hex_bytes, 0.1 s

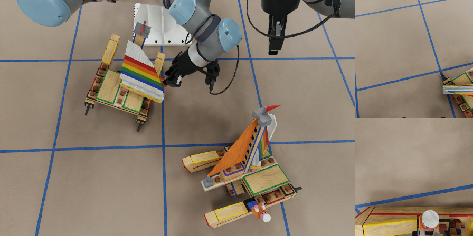R -4 708 480, -53 84 10, -19 0 -98, 37. L 264 437 407, 29 96 -5, -20 0 -98, 46. Camera 816, 4 91 41, 100 -5 0

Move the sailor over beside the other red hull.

80080084180080080095A800800800800800800785
